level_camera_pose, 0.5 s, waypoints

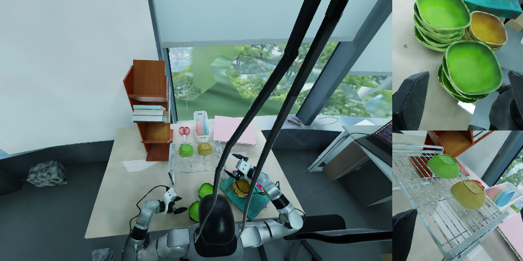R 161 736 441, -75 20 63, 53 -40 75, 84. L -76 863 285, 82 50 28, 48 -32 -82, 64. Camera 1021, -1 74 67, 100 1 0
R540684360425520563553460575084 L481716321582550528548468418064

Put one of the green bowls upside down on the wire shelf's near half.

R538684362422514561551459576084 L481717321580554526549466420063
